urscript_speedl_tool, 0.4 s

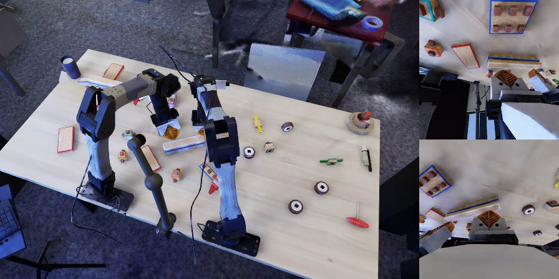R -14 958 628, 0 99 -11, 100 -1 -2, 0. L -147 938 606, 21 92 -32, 92 -7 39, 0. Camera 1037, 0 85 53, 100 0 0

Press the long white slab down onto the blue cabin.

speedl(in_tool([0.000, 0.000, 0.000, 0.00, 0.00, 0.00]), a=5) # right
rq_move(255) # right
speedl(in_tool([0.004, -0.013, 0.029, 0.02, -0.01, -0.02]), a=5) # left
rq_move(255) # left
